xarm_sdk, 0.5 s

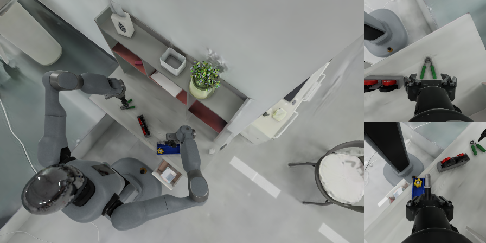R 418 -97 83, -25 29 -93, 75 66 0, 22. L 458 331 68, 0 0 -100, 47 88 0, 90. Camera 288 -314 1611, 20 15 -97, 62 -79 0
right.set_servo_cartesian([417.8, -97.1, 83.4, 179.7, -22.2, 131.4])
right.set_gripper_position(183)
left.set_servo_cartesian([457.7, 331.3, 67.8, -179.8, -0.2, 152.0])
left.set_gripper_position(753)

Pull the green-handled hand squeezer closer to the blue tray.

right.set_servo_cartesian([415.2, -94.9, 49.5, 179.7, -22.2, 131.3])
right.set_gripper_position(0)
left.set_servo_cartesian([456.3, 331.4, 21.6, -179.8, -0.2, 153.0])
left.set_gripper_position(751)
